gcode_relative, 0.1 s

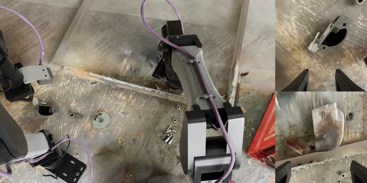R 394 23 93, 17 -3 -98, -1 -100 3, 73. L 116 391 127, -2 -1 -100, -54 -84 2, 32. Camera 23 -50 796, 36 21 -91, 49 -87 0

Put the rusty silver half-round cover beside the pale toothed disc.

T1 G91 G1 X3.5 Y-3.6 Z-5.1 A-0.2 B-0.1 C0.2 S73.8
T2 G91 G1 X0.0 Y0.0 Z0.0 A0.0 B0.0 C0.0 S32.4
